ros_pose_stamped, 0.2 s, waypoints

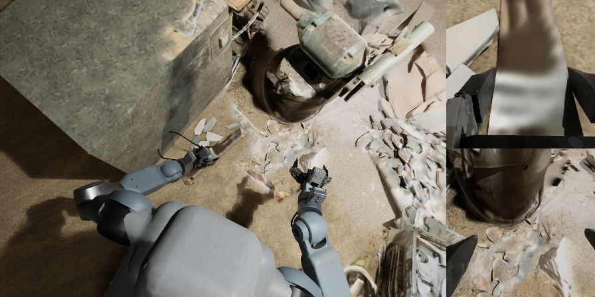R 420 -213 373, 81 12 -57, 15 -99 0, 101. L 362 169 10, 64 -38 -66, -49 -87 3, 66. Camera 115 6 1428, 20 9 -98, 42 -91 0
right_pose: {position: {x: 0.4196, y: -0.2135, z: 0.3728}, orientation: {x: -0.884, y: -0.066, z: -0.462, w: 0.035}}
right_gripper: {position: 0.1014}
left_pose: {position: {x: 0.3622, y: 0.1687, z: 0.0103}, orientation: {x: 0.884, y: -0.224, z: 0.393, w: 0.118}}
left_gripper: {position: 0.0656}

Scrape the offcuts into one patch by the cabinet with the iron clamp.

left_pose: {position: {x: 0.3757, y: 0.1654, z: 0.0221}, orientation: {x: 0.878, y: -0.219, z: 0.409, w: 0.118}}
left_gripper: {position: 0.0256}
